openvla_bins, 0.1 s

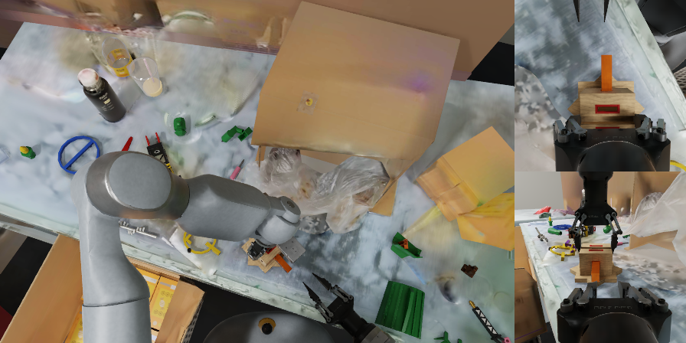R 140 287 1061, -64 -58 50, 75 -62 24, 32. L 25 202 1106, -3 35 94, -73 63 -25, 76. Camera 1158, 0 -34 -94

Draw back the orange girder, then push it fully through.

125 127 130 129 128 129 81 128 128 128 128 128 128 86
